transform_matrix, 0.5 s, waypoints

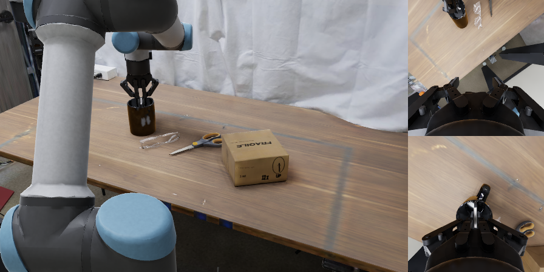R 615 139 109, 0 0 -100, 51 -86 0, 7. L 333 250 319, 1 0 -100, -65 -76 -1, 85. Camera -365 -526 620, 80 35 -48, 40 -91 0
right matrix: 0.860 0.511 0.000 0.615 0.511 -0.860 0.002 0.139 0.001 -0.002 -1.000 0.109; gripper: 0.007
left matrix: 0.758 -0.653 0.013 0.333 -0.653 -0.758 -0.004 0.250 0.012 -0.006 -1.000 0.319; gripper: 0.085

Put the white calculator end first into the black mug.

right matrix: 0.860 0.511 -0.003 0.614 0.511 -0.860 0.003 0.138 -0.001 -0.004 -1.000 0.094; gripper: 0.000
